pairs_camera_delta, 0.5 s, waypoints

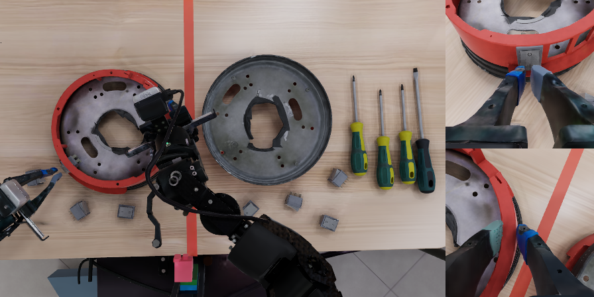R -108 -77 734, -25 -63 74, 91 -41 -4, 13. L -305 46 733, 63 -55 55, 62 78 9, 4. Camera 808, 4 0 -100

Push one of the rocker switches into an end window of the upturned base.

R: position x=+2 y=+5 z=+6 rotation rx=-2.2 ry=+1.4 rz=+0.1 grip=-13 | L: position x=+7 y=-3 z=+4 rotation rx=-0.5 ry=-0.4 rz=+0.0 grip=-3
